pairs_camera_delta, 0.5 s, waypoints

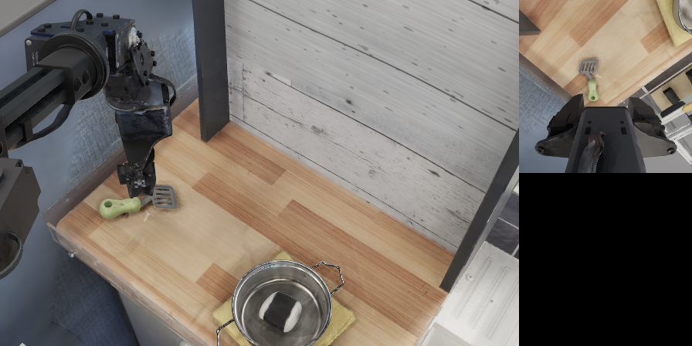R -120 -10 626, -4 61 79, 19 78 -60, 55. Camera 610, 0 -60 -80

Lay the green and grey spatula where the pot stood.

position x=+3 y=-2 z=-3 rotation rx=+0.3 ry=+0.1 rz=-0.3 grip=+1
